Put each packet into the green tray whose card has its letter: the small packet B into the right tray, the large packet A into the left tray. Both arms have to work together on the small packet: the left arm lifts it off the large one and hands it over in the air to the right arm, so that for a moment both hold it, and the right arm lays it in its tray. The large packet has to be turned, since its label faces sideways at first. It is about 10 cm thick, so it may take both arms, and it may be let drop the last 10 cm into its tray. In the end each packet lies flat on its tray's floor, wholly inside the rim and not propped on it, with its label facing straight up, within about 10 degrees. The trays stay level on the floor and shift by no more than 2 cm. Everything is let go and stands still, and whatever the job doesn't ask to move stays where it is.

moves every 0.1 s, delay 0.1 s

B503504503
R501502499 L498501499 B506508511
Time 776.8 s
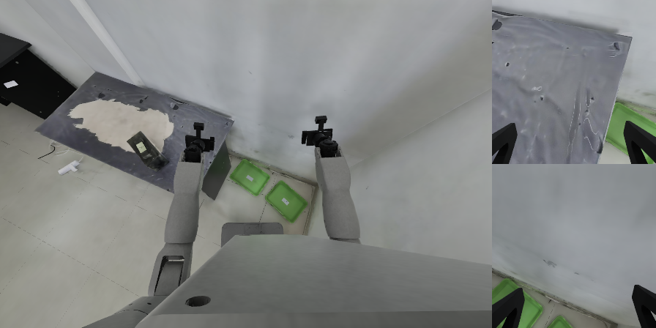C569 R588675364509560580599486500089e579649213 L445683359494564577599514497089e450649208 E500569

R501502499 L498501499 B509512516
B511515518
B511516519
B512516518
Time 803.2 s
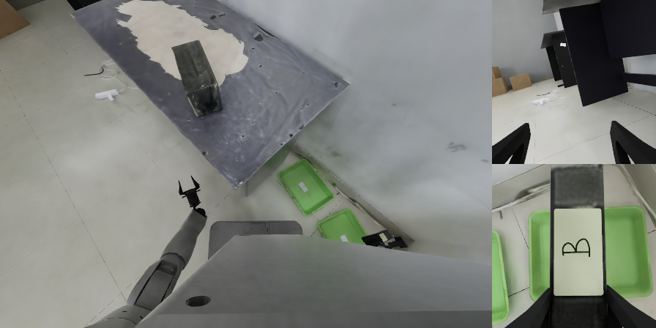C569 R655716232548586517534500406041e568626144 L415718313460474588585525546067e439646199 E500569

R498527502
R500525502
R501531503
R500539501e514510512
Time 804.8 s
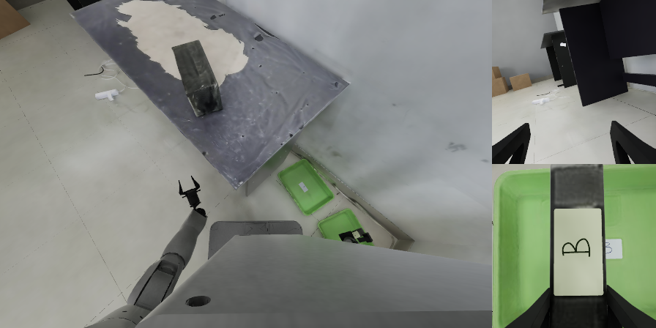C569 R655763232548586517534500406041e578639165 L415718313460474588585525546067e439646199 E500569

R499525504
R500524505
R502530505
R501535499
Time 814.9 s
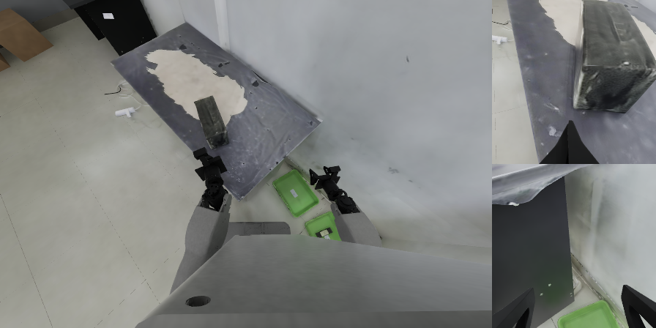C569 R590684318481541589598503519071e605633165 L466650320470536588593492535000e459641167 E500569

R496476509503497501500 L527501511507505508500e502500507
R496476509503497500500 L528505513505505506500
R494475510504497500500 L528506517505504505500
R495475510504497501500 L526506518504503504500e512504517
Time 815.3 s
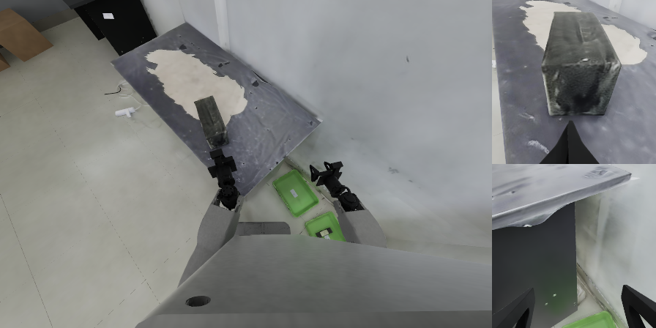C569 R588677321477537590597502524071e607633166 L476652325473527592596497529000e459642170 E500569

R498486506e501498503 L513502511502501502500e502502513
R498485506502498500500 L515504514501500501500
R499488504e501498503 L510504511e495502515
R497483506502498500500 L513506517501501501500
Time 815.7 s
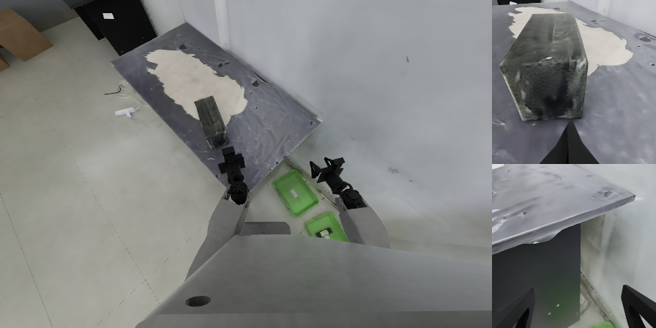C569 R586671323474534590596502527071e608633167 L483655330473525593596499528000e461644176 E500569

R499488505e502498503 L509502511e494501516
R497485506502498500500 L513506514
R499489504e502497503 L507503509e492501515
R497483506502498501500 L509505513
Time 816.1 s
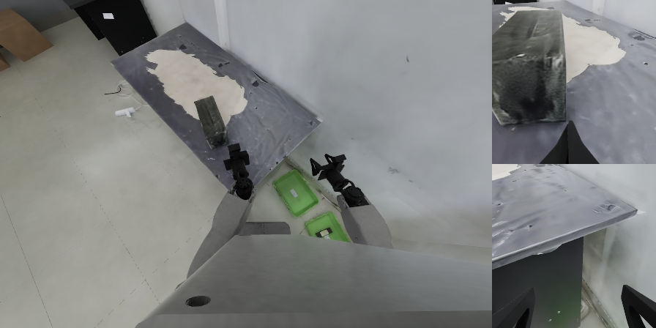C569 R585667325472532591596501529071e610633168 L487657334473525593596499528000e460646182 E500569

R498488505e502498503 L507503509e497500513
R498484506502498500500 L507504511e502500513
R498483507502498500500 L508505512
R498485505 L509504510
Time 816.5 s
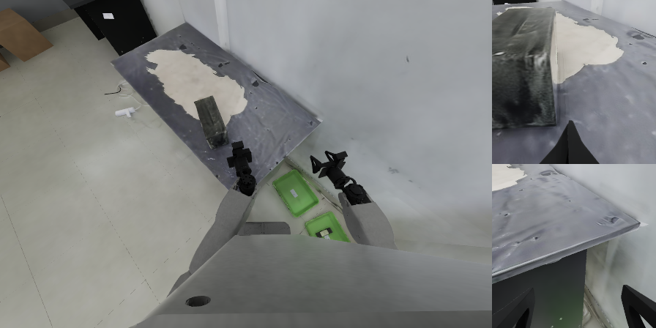C569 R583662327469530590595501532071e611633170 L490659338474524593596499527000e460647187 E500569

R500491503e500498502 L505500506e496499510
R499492503501499500500 L504500504
R499490504502498500500 L504500506
R499491503e501498502 L499501504e498498505
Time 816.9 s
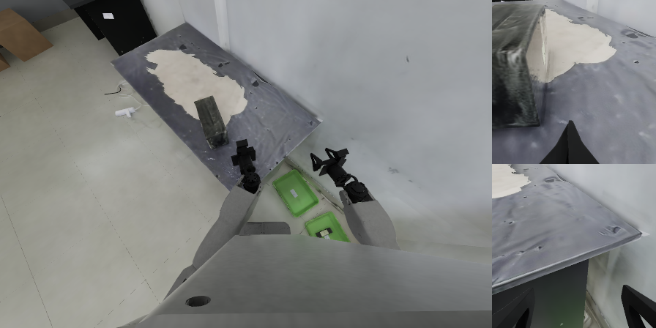C569 R583659328468528590594501533071e611633171 L494660340474525594596498527000e461648191 E500569

R500491503 L500500503e505497501
R499491503 L501500504
R499490503501499501500 L501502504
R500492503 L503501502
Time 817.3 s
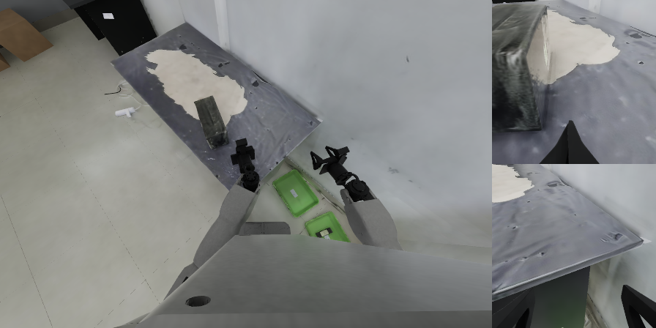C569 R582656329467527590594501535071e612633172 L492661341473525593596499528000e461648191 E500569

R501493503 L502498501
R500492503501500500500 L501498501
R500491503 L501498501
R500494502 L501498501
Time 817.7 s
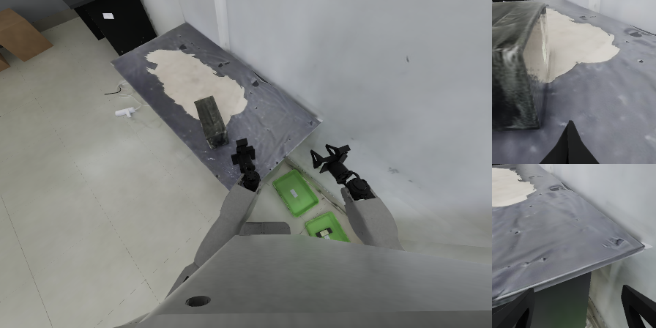C569 R581655330466526590594501535071e612634173 L493661341473525593596499528000e462648192 E500569

R501497501 L501498501
R501498500
R501498500
R501498500
R501498500
R501498500
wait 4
R496499502501499500460 L496500505
